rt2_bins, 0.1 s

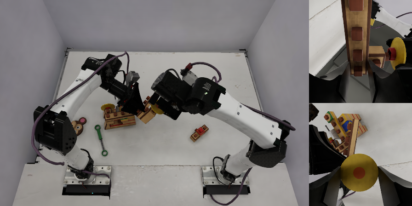R 187 0 316, 55 24 -80, -36 -80 -49, 63. L 195 68 267, -28 -81 -51, 16 -57 81, 31. Camera -167 21 965, 49 -1 -87, 0 -100 1

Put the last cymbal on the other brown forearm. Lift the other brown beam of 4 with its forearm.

0 128 128 128 128 128 128 192 128 128 128 128 128 128 255
